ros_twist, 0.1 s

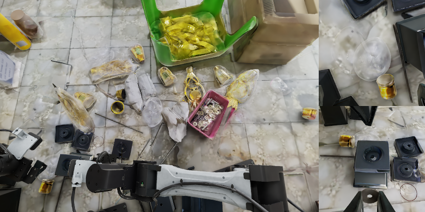R 183 222 187, 29 77 -57, 94 -35 0, 17. L 272 418 149, 9 -2 -100, -66 -75 -5, 98. Camera 148 1 765, 28 -9 -96, -30 -95 0

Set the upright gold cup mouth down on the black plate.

right_twist: {linear: {x: 0.043, y: 0.121, z: -0.015}, angular: {x: -0.14, y: 0.04, z: 0.00}}
right_gripper: {position: 0.000}
left_twist: {linear: {x: -0.007, y: 0.061, z: -0.114}, angular: {x: 0.02, y: 0.04, z: -0.21}}
left_gripper: {position: 0.098}
